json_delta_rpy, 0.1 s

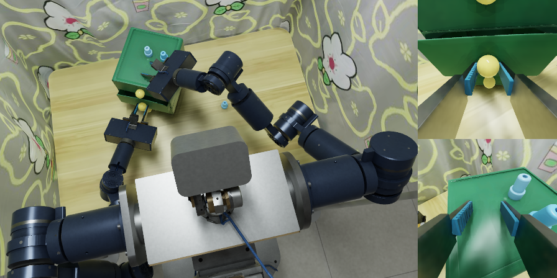R 491 110 247, 57 58 -58, 71 -70 0, 42. L 416 171 116, 85 -36 -38, -41 -91 -4, 31. Camera -36 22 1227, 25 -5 -97, -21 -98 0

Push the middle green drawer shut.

{"left": {"position": {"x": 5.8, "y": -3.0, "z": 0.5}, "rotation": {"roll": 0.1, "pitch": 0.5, "yaw": 0.3}, "grip": 0.00}}
